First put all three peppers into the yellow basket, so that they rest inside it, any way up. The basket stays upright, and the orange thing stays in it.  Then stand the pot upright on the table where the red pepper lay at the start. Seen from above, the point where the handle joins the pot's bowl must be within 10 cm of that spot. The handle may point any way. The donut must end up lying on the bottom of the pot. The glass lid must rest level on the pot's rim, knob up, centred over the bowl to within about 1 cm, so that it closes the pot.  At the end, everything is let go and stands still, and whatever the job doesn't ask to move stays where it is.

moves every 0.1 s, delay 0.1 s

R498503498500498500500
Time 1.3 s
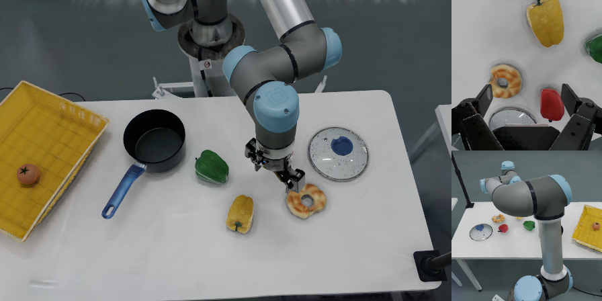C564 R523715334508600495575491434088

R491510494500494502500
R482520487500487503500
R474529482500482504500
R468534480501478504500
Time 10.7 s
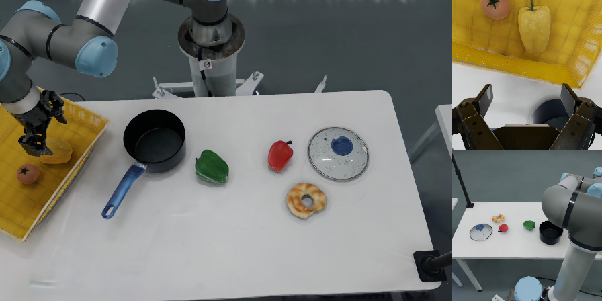C564 R391709360500600500479500402088

hold
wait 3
R506501497
R524507490500501500500
R551515481500503500500
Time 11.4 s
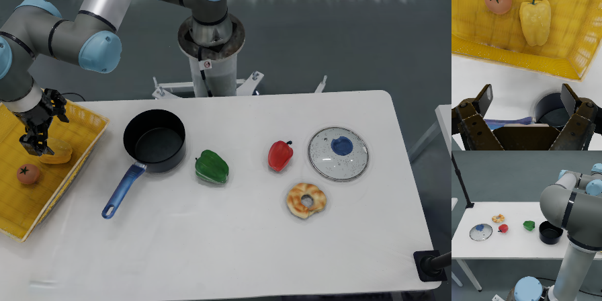C564 R393708359500600500479500402088

R578523476500504500500
R598528476500505500500
R612532481500505500500
R618533489500506500500
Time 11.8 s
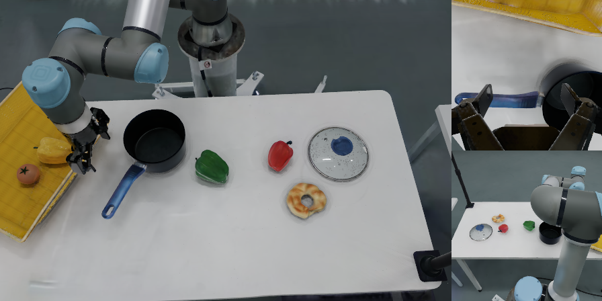C564 R421716350500600501474501404088

R619533500499506500500
R613532509499506500500
R602529517499505500500
R585524520500504500500
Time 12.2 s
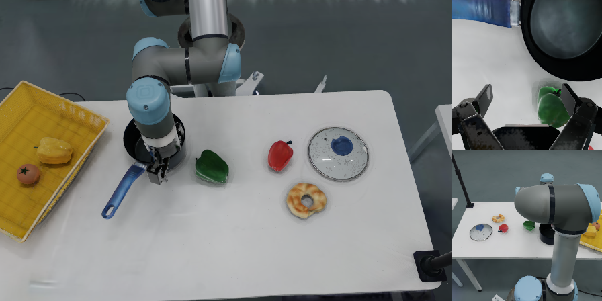C564 R463729350500600500467500406088

R564518519500503500500
R539511513
R517504506
R504500502
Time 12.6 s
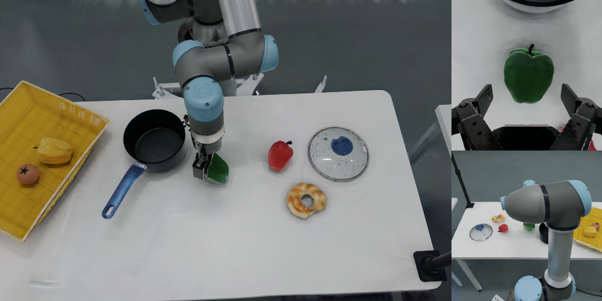C564 R485735356500600500463500407088

hold
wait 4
R500506500
R500512500
R500517500
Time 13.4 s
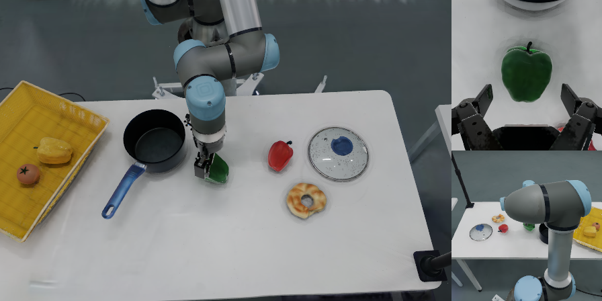C564 R485736356500600500463500407088

R500518500
R500518500
R500518500
R500518500
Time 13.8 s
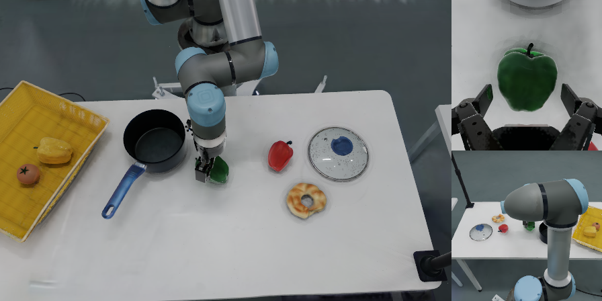C564 R485742356500600500463500407088

R500518501
R500513501
R500506501500500500460
R500502500500500500460
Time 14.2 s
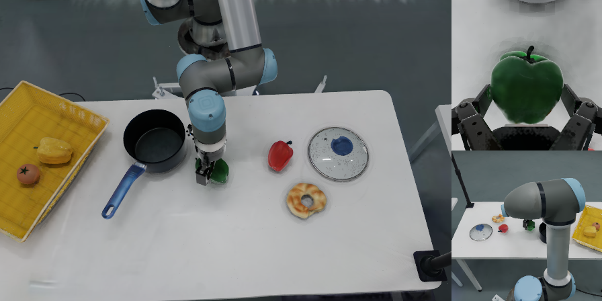C564 R485747356500600500463500407087

R500501500500500500460
R500501500501500500475
R500501501501500501479
R500501500501500500479
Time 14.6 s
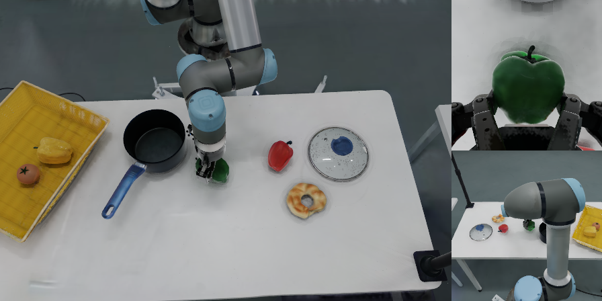C564 R485747356500600500463500407067

R500501500500501500479
hold
hold
hold
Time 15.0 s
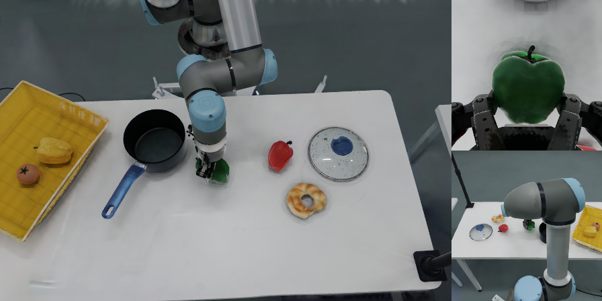C564 R486747356500600500463500407067

hold
R499487501
R499473501
R492452495500501500490
R484442490500503500490
